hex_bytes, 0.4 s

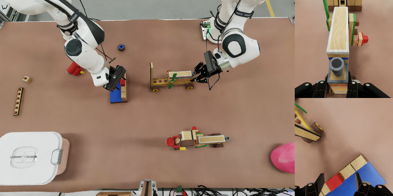R -167 785 382, 32 95 3, -54 21 -81, 63. L 257 840 445, -70 71 -7, -8 2 100, 32. Camera 933, -2 94 35, 100 2 0

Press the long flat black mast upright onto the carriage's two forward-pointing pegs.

6C38FA6E07327339EC4998008008007FE7FC7F7FFE
